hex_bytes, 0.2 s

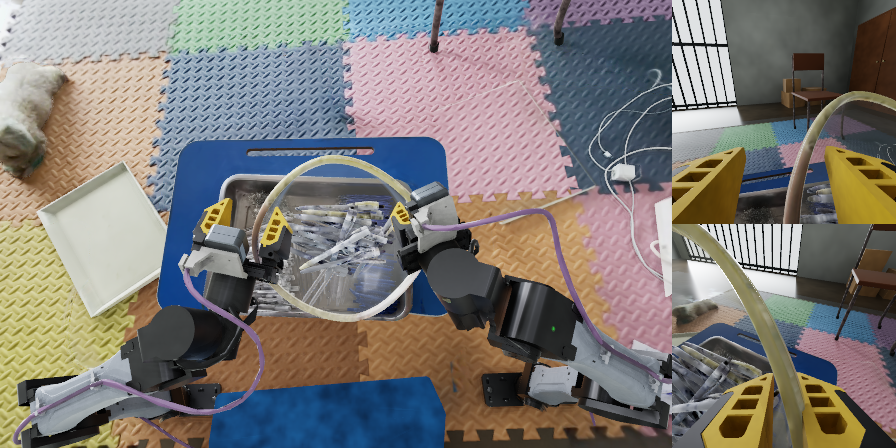R 74 599 253, -36 27 89, 92 -7 39, 13. L -142 545 227, 22 -12 97, 98 -1 -22, 61. Camera 871, -5 93 35, 100 5 0

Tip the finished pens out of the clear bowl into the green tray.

8038007FC800800800FFF80080080080080080059A
